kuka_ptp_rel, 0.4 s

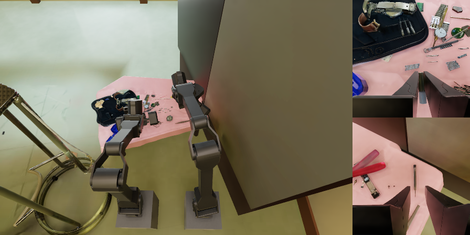R joints 13 112 90 -50 25 53, 441 -113 98, 36 -34 -87, -69 -72 0, 18. L joints -1 92 47 -6 -8 -10, 395 162 52, 62 14 -77, 22 -97 0, 5. Camera -84 -38 873, 51 1 -86, 1 -100 -1

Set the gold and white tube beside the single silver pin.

R: PTP_REL {A1 -0.02, A2 0.06, A3 0.06, A4 0.00, A5 0.00, A6 0.00}
R: GRIP(17.8)
L: PTP_REL {A1 2.57, A2 -1.37, A3 -9.49, A4 8.41, A5 1.69, A6 2.05}
L: GRIP(0.0)
